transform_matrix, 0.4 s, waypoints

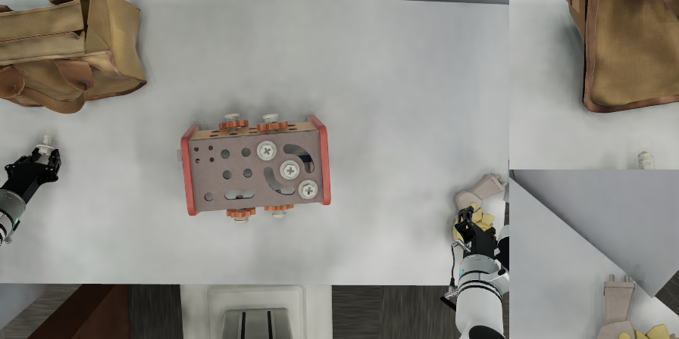R 288 -412 94, 31 -43 -85, -69 -71 11, 50. L 411 412 44, 47 -3 -88, -6 -100 0, 31. Camera 489 4 858, -13 0 -99, 0 -100 0
right matrix: 0.653 -0.691 0.309 0.288 -0.553 -0.714 -0.430 -0.412 0.518 0.111 -0.848 0.094; gripper: 0.050
left matrix: 0.879 -0.060 0.473 0.411 -0.053 -0.998 -0.029 0.412 0.474 0.001 -0.881 0.044; gripper: 0.031

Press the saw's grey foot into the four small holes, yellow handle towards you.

right matrix: 0.625 -0.705 0.335 0.303 -0.523 -0.697 -0.491 -0.426 0.580 0.132 -0.804 0.077; gripper: 0.051
left matrix: 0.900 0.065 0.431 0.411 0.085 -0.996 -0.025 0.382 0.428 0.059 -0.902 0.063; gripper: 0.018
